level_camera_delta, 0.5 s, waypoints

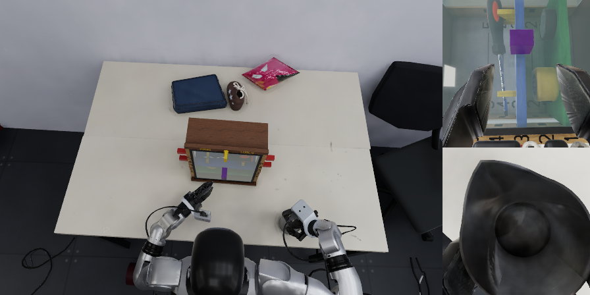R 272 1020 193, -33 87 37, 76 2 65, 74. L -20 960 295, 73 0 68, 0 100 0, 51. Camera 1096, 2 91 42, 100 -2 0

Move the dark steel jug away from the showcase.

R530484498500498500459 L500500500500500500499
